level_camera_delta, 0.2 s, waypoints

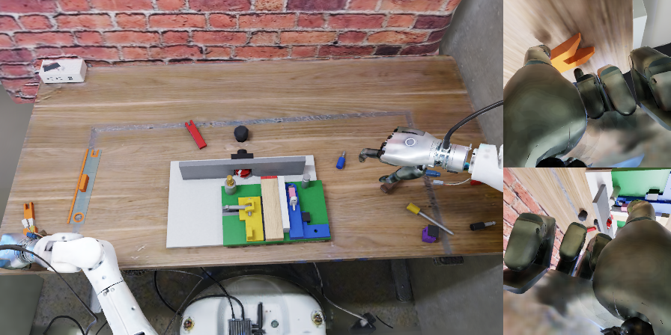R 292 863 473, -45 89 -3, 70 33 -63, 52, tips 38 -130 243, 40 -194 244, 32 -140 150, 53 -143 142, 67 -149 120. L -614 1103 384, -16 86 48, -95 -1 -31, 47, tips -10 138 240, -9 196 238, 4 149 142, 22 154 132, 41 162 118. Camera 1123, 0 88 48, 100 0 0

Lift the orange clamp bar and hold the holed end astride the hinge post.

R500500500500500500503t500500500i500500500 L499505503500500500503t500500500i500500500r500500500
